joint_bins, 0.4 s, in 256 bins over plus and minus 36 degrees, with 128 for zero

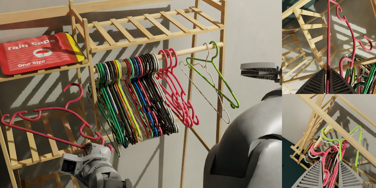R joints -114 -34 51 -114 93 -52 31, 429 -354 236, 82 56 -11, 25 -54 -81, 37. L joints 105 56 -4 -131 -115 -5 21, 529 224 102, 87 -29 -41, 24 -48 84, 9. Camera -220 573 824, 68 -50 -54, -59 -81 0

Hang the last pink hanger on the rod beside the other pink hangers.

128 128 128 128 128 128 128 81 195 106 101 124 145 132 36 0
